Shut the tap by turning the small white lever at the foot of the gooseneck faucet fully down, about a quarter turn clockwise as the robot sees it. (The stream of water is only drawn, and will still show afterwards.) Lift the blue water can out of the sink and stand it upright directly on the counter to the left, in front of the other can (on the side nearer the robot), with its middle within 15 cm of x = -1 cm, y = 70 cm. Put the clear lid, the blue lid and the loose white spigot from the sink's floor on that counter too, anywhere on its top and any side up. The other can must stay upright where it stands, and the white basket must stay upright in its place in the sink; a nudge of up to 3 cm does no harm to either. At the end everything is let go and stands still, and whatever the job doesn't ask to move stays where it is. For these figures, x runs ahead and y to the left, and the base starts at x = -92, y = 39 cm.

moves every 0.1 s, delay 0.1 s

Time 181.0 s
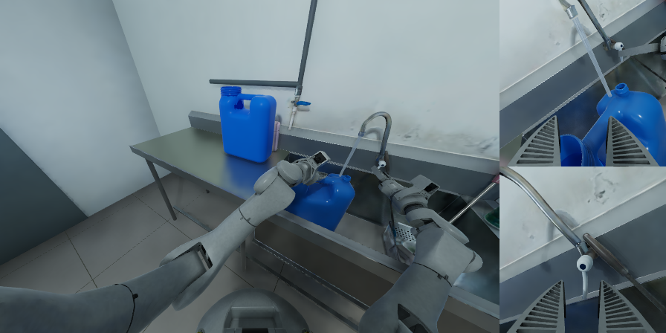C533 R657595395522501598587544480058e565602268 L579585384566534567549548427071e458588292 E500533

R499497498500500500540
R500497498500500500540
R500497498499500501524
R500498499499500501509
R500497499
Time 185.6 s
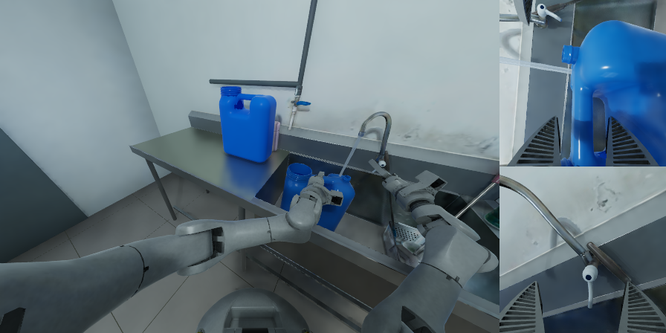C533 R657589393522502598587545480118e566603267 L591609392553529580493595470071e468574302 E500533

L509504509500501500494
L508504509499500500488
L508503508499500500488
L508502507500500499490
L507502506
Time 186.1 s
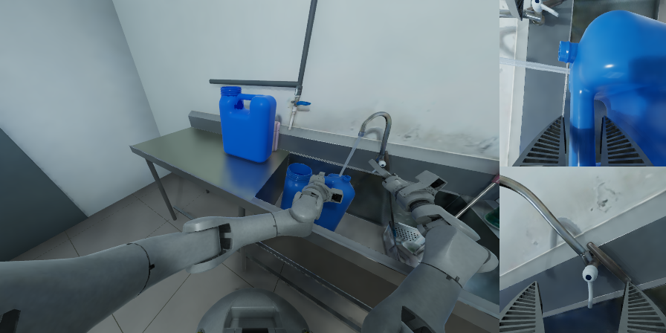C533 R657589393522502598587545480118e566603267 L594611397553529580492595471053e472571303 E500533

L506503503
L504502501499501500488
L502501500499501500494
L501501500499500500488
L501502499499500500488
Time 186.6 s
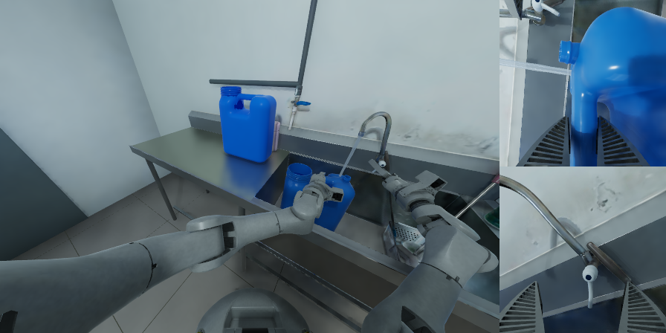C533 R657589393522502598587545480118e566603267 L596611398554528579492595471039e474570303 E500533

L500502499499500500488
L500502499499500500488
L500502499499500500494
L500502500499500500494
L500497501499500500494
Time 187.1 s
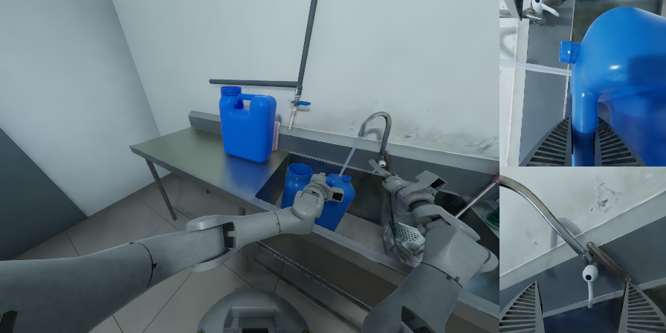C533 R657589393522502598587545480118e566603267 L596611398554528579492595471031e474570303 E500533

L499491503499500500504
L498485505
L498481507
L498479508
L500482506503500499500
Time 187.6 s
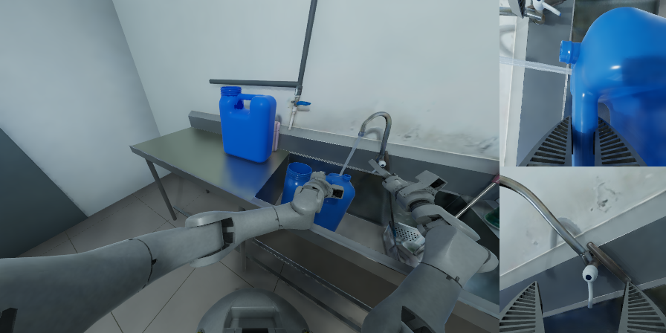C533 R657589393522502598587545480118e566603267 L596609399554532578491594468031e473568304 E500533

L500487505503500499500
L500490504
L500490504
L500490503
L501490503
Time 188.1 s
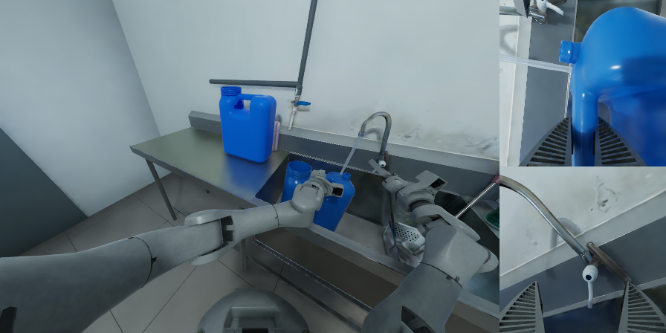C533 R657589393522502598587545480118e566603267 L595607399554531578492594468031e473568305 E500533

L501492503e501495503
L500494502
L499498501
hold
hold
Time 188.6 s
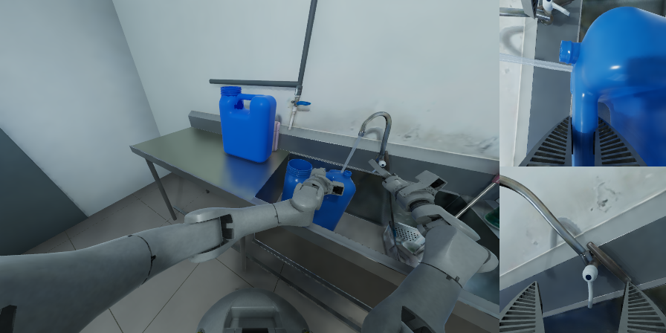C533 R657589393522502598587545480118e566603267 L596605400554529579492595470031e472567306 E500533

hold
L503498496499502499500e495502501
L507488488497509496500e479507503
L507474477497516495500e459514504
L497460470500521496500e446517501
L483455468504521499500e442517498
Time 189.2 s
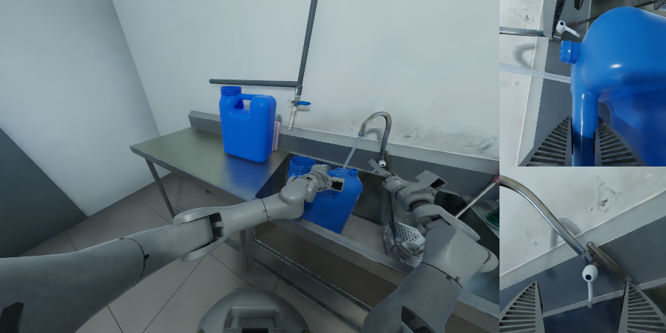C533 R657590393522502598587545480118e566603267 L598596394567528569493595468031e463570306 E500533

L475462470508517502500e449513495
L480479477507510503500e466508495
L491495488503504502500e485503497
L498501495
L500501498
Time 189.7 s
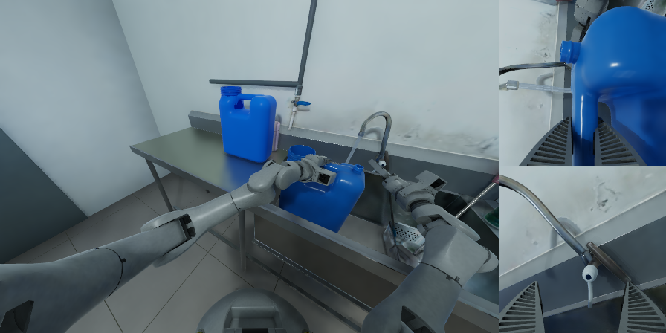C533 R657590393522502598587545480118e566603267 L590582385579524557486597478031e445574305 E500533

L501501498
L501501498
L501501497
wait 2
L499487502499502500500e498494504
L495452505499506498500e493482512
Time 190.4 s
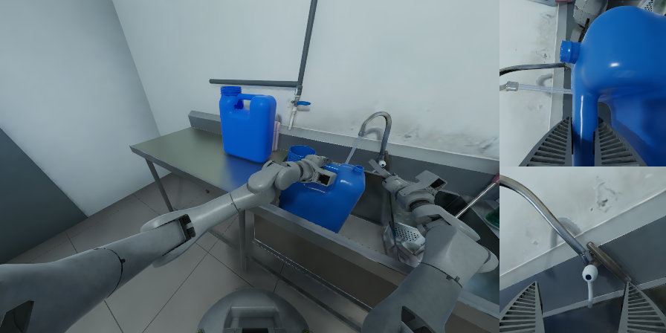C533 R657590393522502598587545480118e566603267 L590582384579525556485596478031e444573306 E500533

L490406502500510496500e487468520
L483370489503515495500e484457523
L478360471507517495500e483454521
L477378462510516497500e485459516
L483421468508511499500e490472510
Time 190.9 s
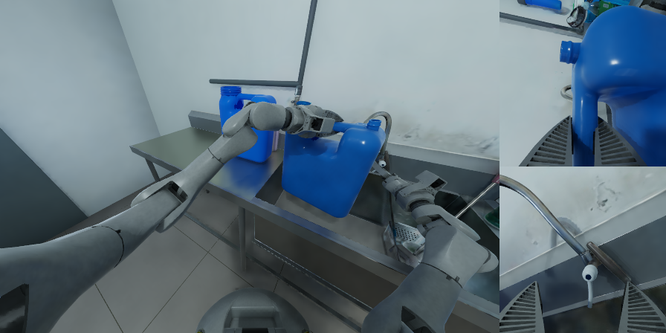C533 R657590393522502598587545480118e566603267 L581531379591518538488598483031e438559313 E500533

L493466484504505500500e496487504
L499493494
L501499498
L500498499
L500498499500501499504
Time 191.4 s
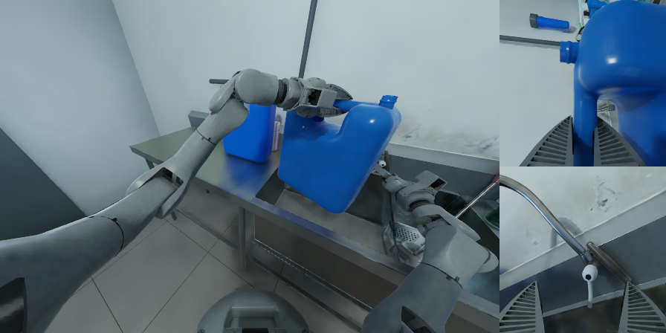C533 R657590393522502598587545480118e566603267 L578517374593516533487599490029e436553315 E500533

L500498499
hold
hold
hold
L484500507499500500500e491501498
L444499520498499499500e467503490
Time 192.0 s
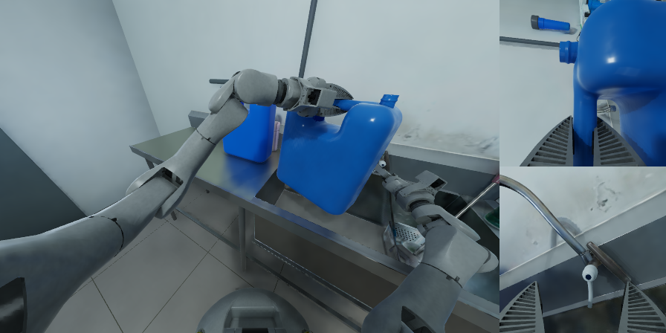C533 R657590393522502598587545480118e566603267 L577516373594515532488599490028e433553314 E500533

L399497530e442505478
L373493526501498499500e431502468
L380488512504498499500e437499464
L419494502504499501500e458497473
L466502500e482498488
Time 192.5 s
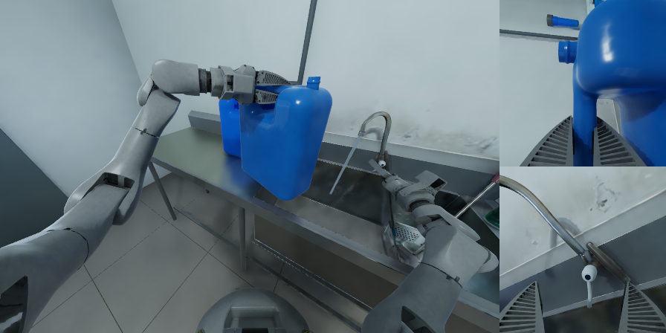C533 R656590393522502598587545480118e566603267 L527508381594510534492599492028e410553304 E500533

L493505499
L500503498
L501502498
L501501499
hold
L500502499
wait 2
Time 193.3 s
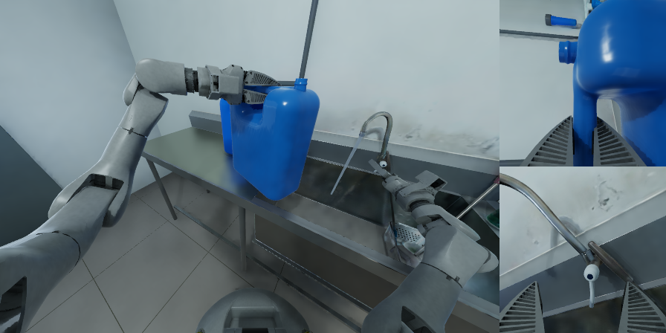C533 R657590393522502598587545480118e566603267 L522509381594511534491599493028e406553301 E500533

hold
hold
L465504536500490499500e491501491
L378515604499467498500e471499473
L396515587499472499500e475499477
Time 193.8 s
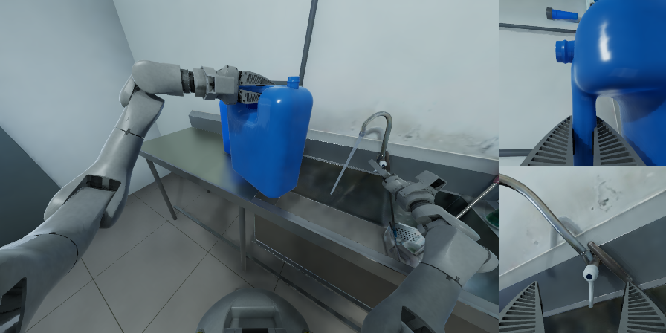C533 R657590393522502598587545480118e566603267 L510509392589509544494600493028e404553299 E500533

L361525582499468502500e473495471
L402513552500478501500e481496479
L408514539499480502500e484495481
L451507519500490501504e492498490
L477503508500495500500
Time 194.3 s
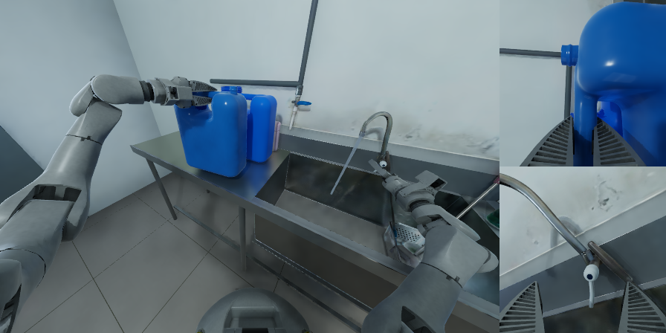C533 R657590393522502598587545480118e566603267 L458516422563510577496599489027e393551288 E500533

hold
L499498500
L497498502
L497498502
L498498501
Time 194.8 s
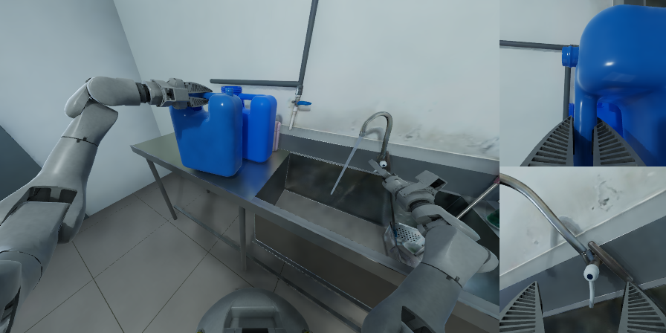C533 R657590393522502598587545480118e566603267 L456517423562510578497599489027e392551287 E500533

L499498501
hold
L500505500
L501511501
L502515500500501501500
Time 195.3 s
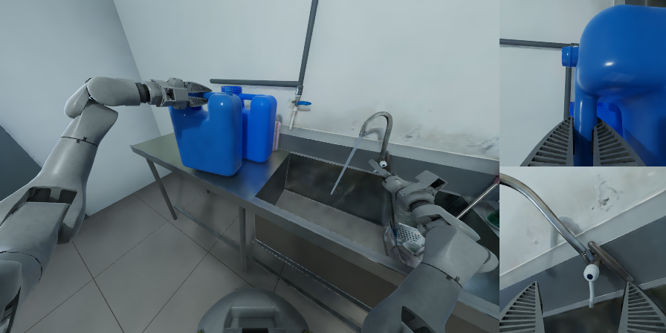C533 R657590393522502598587545480118e566603267 L455517423561510579497599490027e392552286 E500533

L502514499
L502512499
L502509499500500500540
L502504499500500500540
L502505499499500501528
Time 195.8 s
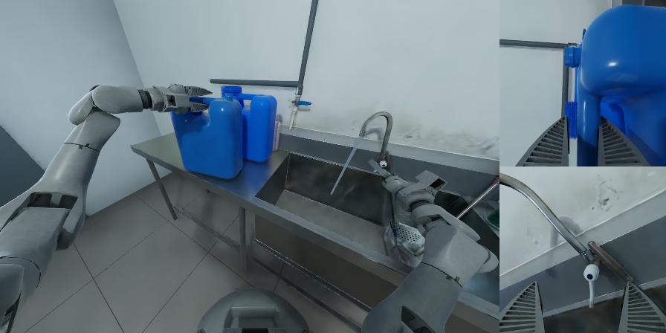C533 R657590393522502598587545480118e566603267 L455520423562509578497600491053e392553285 E500533

L501508500499500501509
L501508501
L501509501
L501506500
L501505500
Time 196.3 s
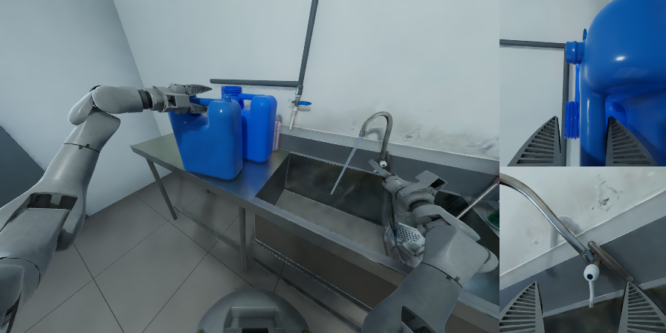C533 R657590393522502598587545480118e566603267 L455521423561509579497600491071e392554285 E500533

L497503495
L493501491
L491498488
L492498487
L492498487
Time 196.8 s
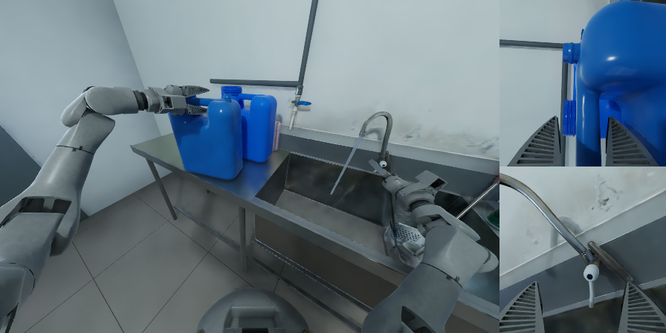C533 R657590393522502598587545480118e566603267 L452522420561510579496599491071e391554282 E500533

L492498487
L494499489
L494499489
L493498487
L492498487
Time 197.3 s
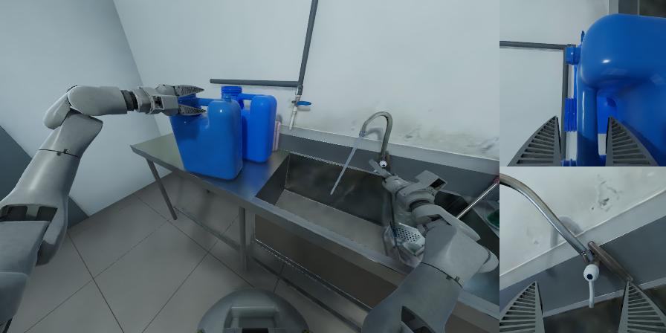C533 R657590393522502598587545480118e566603267 L448521415561510579496599491071e389555278 E500533

L493499488
L494499490
L495499490
L496499491
L497499492
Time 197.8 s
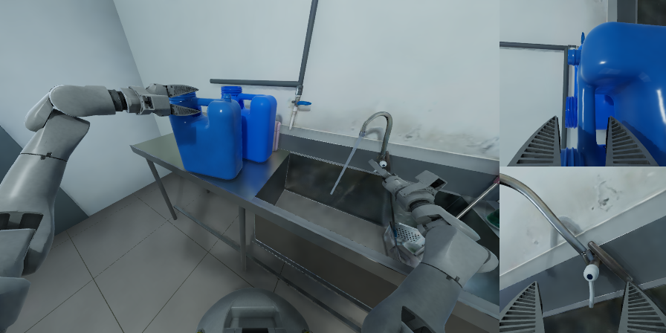C533 R657590393522502598587545480118e566603267 L444520410561510579496599491071e387555273 E500533

L497498493
L498492494
L499486495
L499482496
L498480497
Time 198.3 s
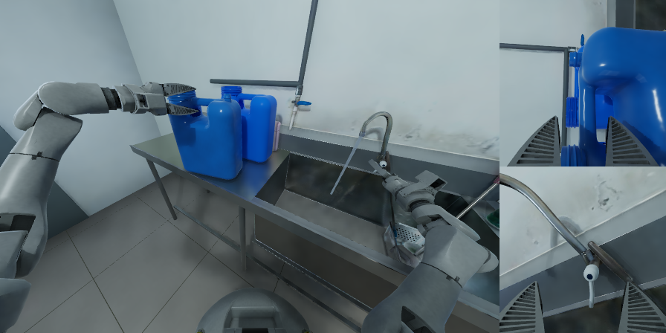C533 R657590393522502598587545480118e566603267 L443519408561510578496599490071e386554272 E500533

L499484497
L500490498
L500494499
L500495499
L500495499
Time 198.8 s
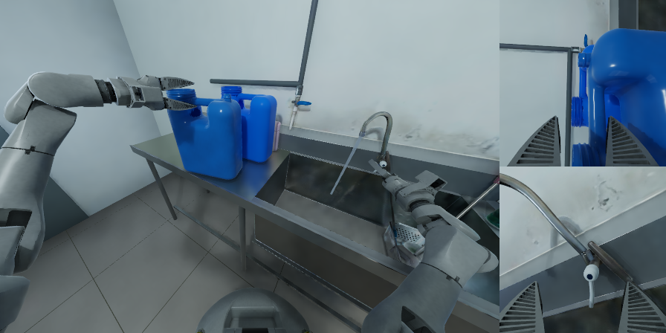C533 R657590393522502598587545480118e566603267 L442515407561510578496599491071e386553272 E500533

L501496499
L501496499
L500497500
L500498500
hold
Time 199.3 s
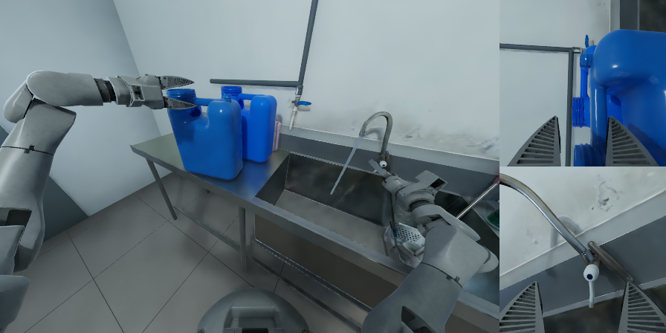C533 R657590393522502598587545480118e566603267 L442514407561510578496599491071e386552273 E500533

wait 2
R499501499500499499500e502501497
R497503498498497497500e511502490
R494507498496493495500e524504481
R490512496494488493500e536503473
R486519492491485492500e545500465
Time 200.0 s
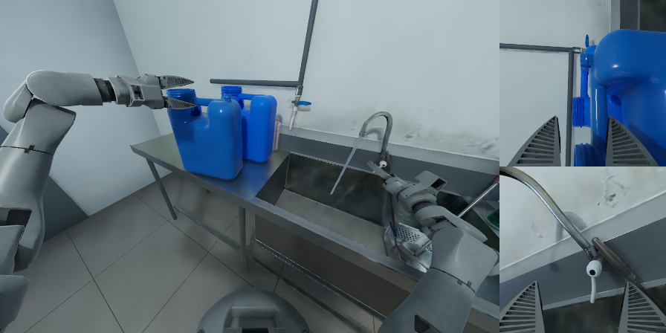C533 R654592392515505599590540485118e573603262 L442514407561510578496599491071e385552273 E500533

R481525488488484492500e551495460
R477532483486482492500e554488457
R474539478484480492500e555481458
R474543473482480494500e554473462
R474543469481481495500e551468467
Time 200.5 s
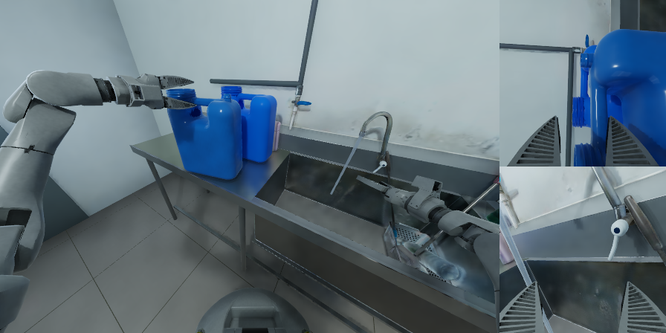C533 R642606385485526595596528508118e597598244 L442514407561510578496599491071e385552273 E500533

R475542467481483496500e545466473
R478538467483485497500e537467480
R482532470485488498500e529470486
R487524476488491499500e521476491
R492514484493495500500e513485495
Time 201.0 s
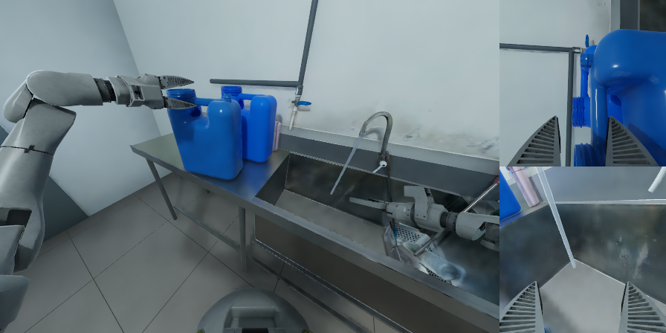C533 R630624369463551577593528525118e616584233 L442514407561510578496599491071e385552273 E500533

R497506493497498500500e505494497
R499502498
hold
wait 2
R497502501e499501501
R491505504500498500500e499502504
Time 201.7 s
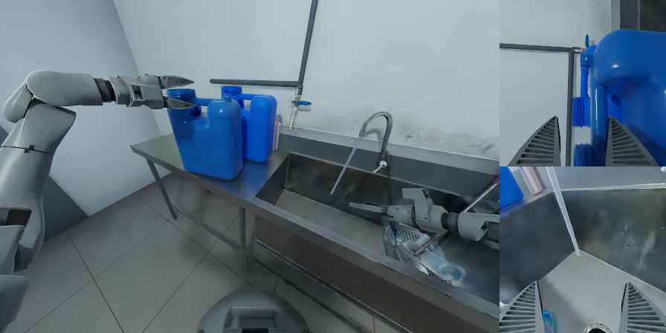C533 R628627366461555574592529527118e619581232 L442514407561510578496599491071e385552273 E500533

R482508509500495499500e498503508
R475511515501492497500e497505513
R468513519502490495500e497506517
R461514521502488495500e496506520
R455515521502485494500e496505524
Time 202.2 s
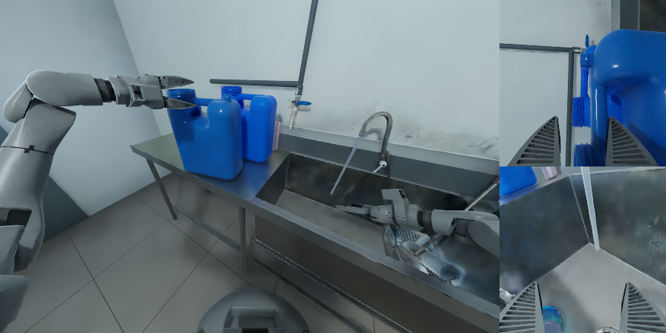C533 R614635371453557567588527539118e617583238 L442514407561510578496599491071e385552273 E500533

R451516521503483492500e496504526
R449517519503482491500e496503527
R448518515502480490500e496502528
R450519511502479489500e497500530
R454519507503478488500e497498529
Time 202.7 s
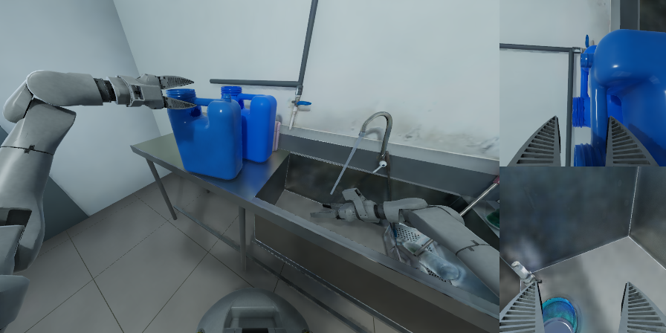C533 R586650375442565549573516566118e615585250 L442514407561510578496599491071e385552273 E500533

R459521502503477487500e498496528
R466522497502476487500e499494528
R476522493502476486500e500492527
R486521491501477485500e501490524
R494522488500478485500e502490522
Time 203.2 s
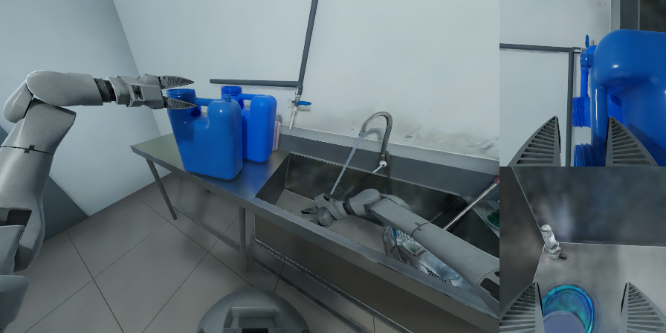C533 R567667368442579523541503591118e614583262 L442514407561510578496599491071e385552273 E500533

R503520488501479486500e502489520
R511518487500481486500e503489517
R517516486499483487500e503489515
R519512488499485488500e503489513
R521509490499487490500e503490510
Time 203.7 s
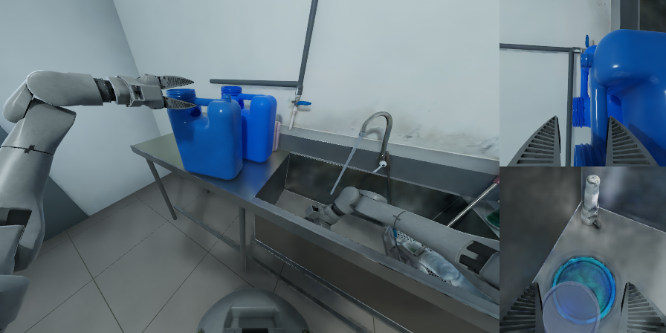C533 R571680356459591502507501600118e614579271 L442514407561510578496599491071e385552273 E500533

R519506493499489492500e503492508
R516504496500492494500e502494506
R510501500501495496500e502496503
R505499501501498498500e501498501
R502498502
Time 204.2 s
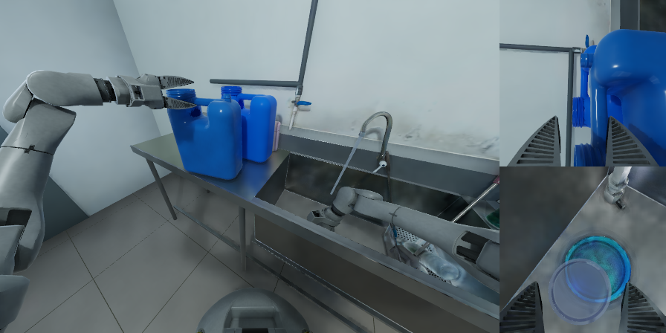C533 R578684352469595495493503600118e615576274 L442514407561510578496599491071e385552273 E500533

R501499502
R501499502
R500499502
R500499502
hold
hold
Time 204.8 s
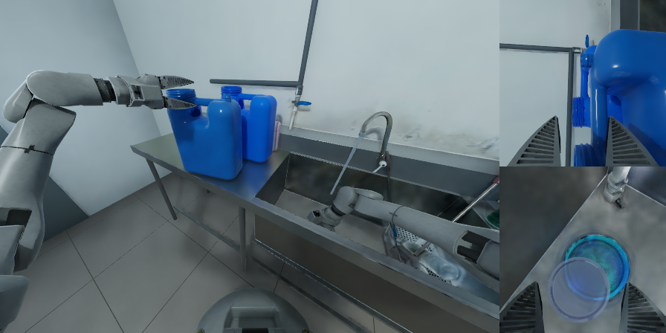C533 R578683352470595495493503600118e616575274 L442514407561510578496599491071e385552273 E500533

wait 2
R499499499500496500500e498500503
R499499496500488500500e495501508
R500499496500487500500e494501509
R499499499500493500500e496500506
hold
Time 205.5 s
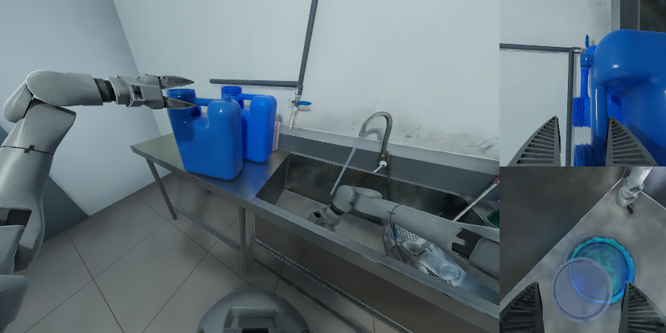C533 R578683351471595491480503598118e614576275 L442514407561510578496599491071e385552273 E500533

hold
hold
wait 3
R500506500
R500512500
R500514500
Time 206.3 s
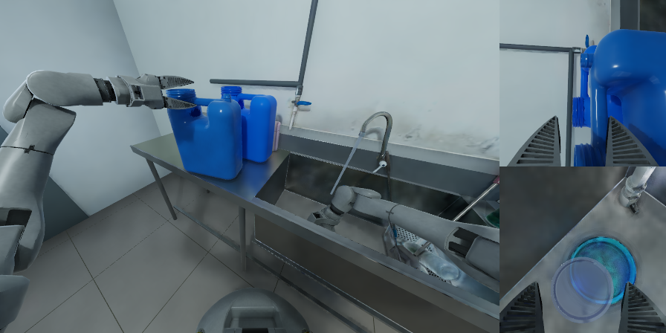C533 R578685351471595491479503598118e614576276 L442514407561510578496599491071e385552273 E500533

R499514500
R499513500e497499506
R499512500e498497506
R499505507
R498505505
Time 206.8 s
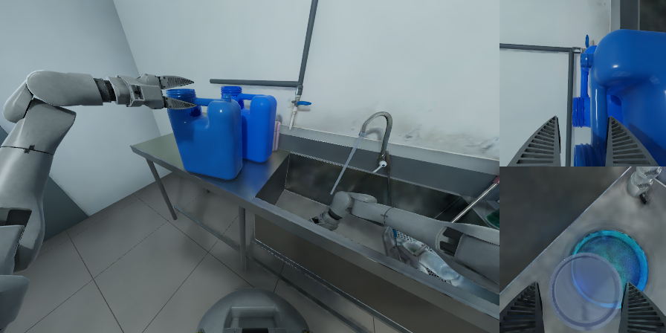C533 R579692350472596490478504598118e612577278 L442514407561510578496599491071e385552273 E500533

R497506502
R497506501
R498503501500501501495
R499501501500501500495
R499500501500500500494
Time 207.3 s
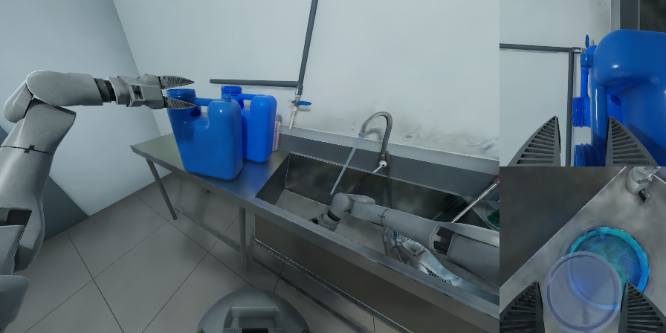C533 R579694351471595491479503598115e610578279 L442514407561510578496599491071e385552273 E500533

R498500501500500500494
R499500501500500500494
R500500500500500500494
R500500500500500500495
R500500500500500500495
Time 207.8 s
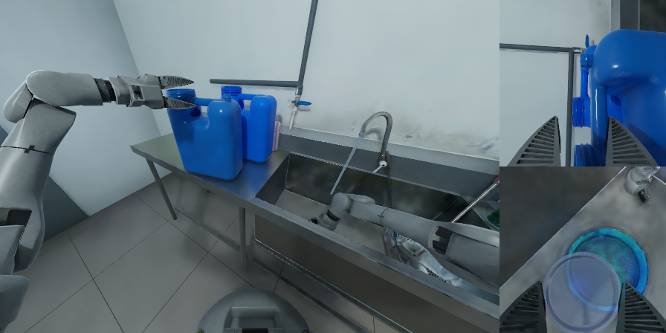C533 R578694351471595491479503598109e610578279 L442514407561510578496599491071e385552273 E500533

R500494500500500500507
R500488500
R501484501e512486500
R500482502e512485500
R501485507
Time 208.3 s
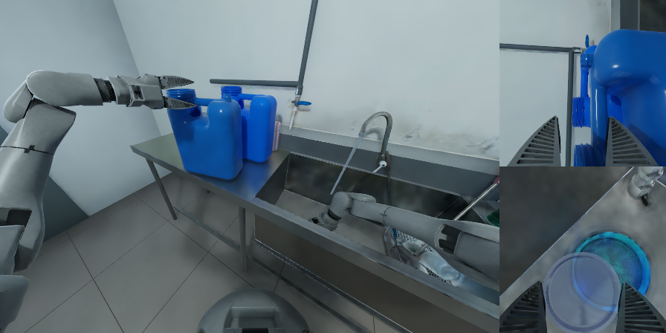C533 R578691350472595489478504597109e612576278 L442514407561510578496599491071e385552273 E500533

R500493504
R498497501
R498497501
R498497501
R498498501
R498498501
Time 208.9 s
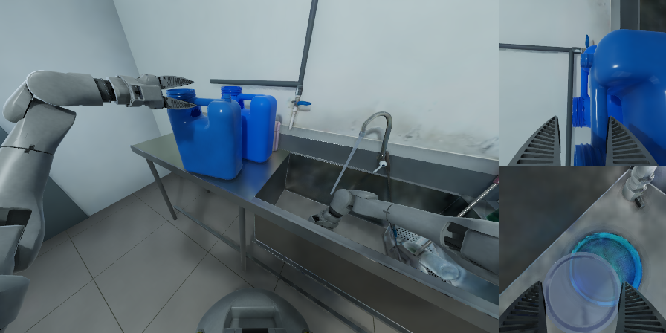C533 R579689351472595490478504598109e614574279 L442514407561510578496599491071e385552273 E500533

R499498501
hold
hold
R497494507501502501500e500498502
R489478524502505503500e500493508
R479455546504509505500e500486516
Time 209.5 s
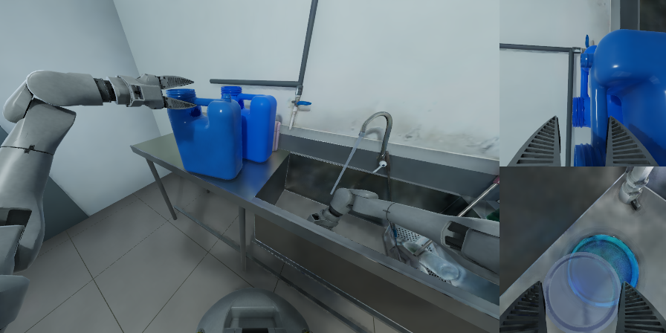C533 R577686353470595492481503598109e614573280 L442514407561510578496599491071e385552273 E500533

R469433561505513507500e501478522
R461414565505515509500e501471526
R459399562504515510500e502466527
R458391551502514510500e502461526
R457390536501512511500e502459523
